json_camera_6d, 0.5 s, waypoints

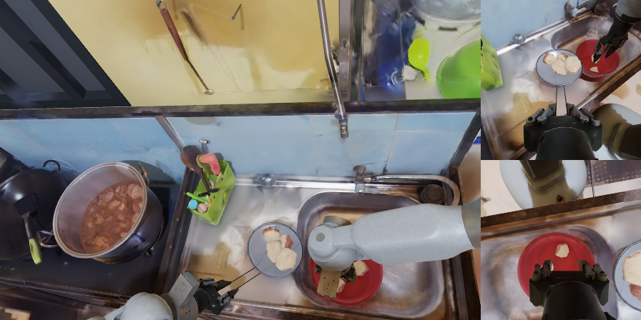R 260 320 974, 23 49 84, -92 -18 35, 57. L -20 331 928, 55 6 83, 70 51 -50, 26. Camera 1158, -24 -49 -84
{"right": {"position": [0.260, 0.320, 0.974], "rotation": [-0.321, 0.855, -0.407, -0.919, -0.176, 0.354], "gripper": 0.057}, "left": {"position": [-0.020, 0.331, 0.928], "rotation": [0.459, -0.857, -0.234, 0.700, 0.511, -0.499], "gripper": 0.026}}

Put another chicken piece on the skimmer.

{"right": {"position": [0.277, 0.354, 1.026], "rotation": [-0.477, 0.809, -0.343, -0.848, -0.320, 0.423], "gripper": 0.057}, "left": {"position": [-0.020, 0.331, 0.928], "rotation": [0.460, -0.856, -0.236, 0.699, 0.513, -0.499], "gripper": 0.000}}
